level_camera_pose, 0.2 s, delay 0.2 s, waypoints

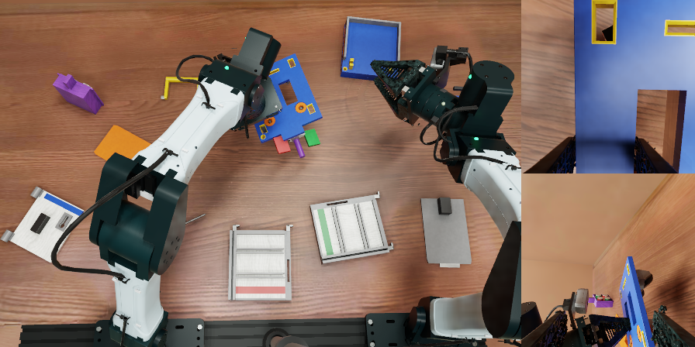R 212 681 419, -69 25 68, 33 94 -1, 49. L -6 792 405, 15 94 32, 92 -25 31, 31. Camera 899, 0 95 33, 100 0 0
R553670355431525568533594499049 L499698351515594532592475531031

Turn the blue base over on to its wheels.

R553670355430526567533594498049 L497704354495596526598499521021
